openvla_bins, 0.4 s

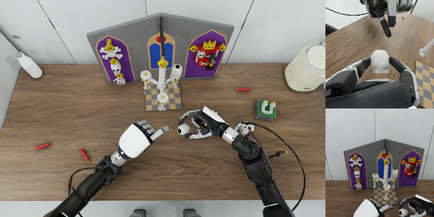R 77 77 802, -84 46 28, -43 -89 17, 35, tips -10 127 179, -7 183 173, -12 129 110, -34 125 105, -51 127 109. L -3 83 766, 70 -14 70, 59 -42 -69, 49, tips 56 120 171, 51 191 164, 41 131 105, 62 128 97, 78 128 96. Camera 849, 0 -41 -91

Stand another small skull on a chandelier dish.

111 127 128 118 111 135 0 128 128 128 128 128 128 128 128 128 128 128 128 128 128 128 128 128 128 128 128 128 142 128 128 128 128 128 128 128 128 128 128 128 128 128 128 128
